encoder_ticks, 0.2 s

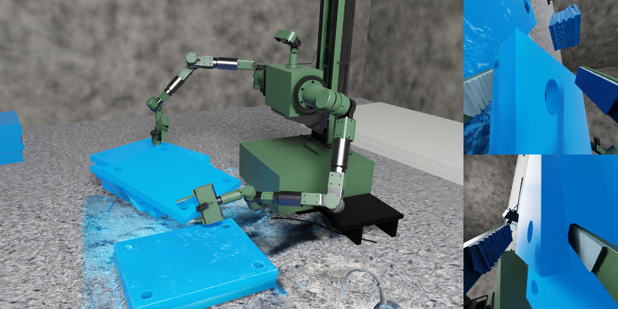R joints 3 65 -62 -53 38 -61 122, 597 -301 274, 14 88 -45, 32 -47 -82, 74. L joints 67 64 -38 -86 28 25 -142, 618 264 167, 89 -31 -32, 21 -35 91, 86. Camera 938 1742 965, -32 -88 -34, -94 34 0
2087,2793,1337,1442,2479,1355,3436,74,2808,2780,1616,1074,2362,2335,433,86

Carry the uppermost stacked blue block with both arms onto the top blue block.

2080,2796,1343,1446,2481,1355,3435,74,2808,2780,1616,1074,2362,2335,433,86
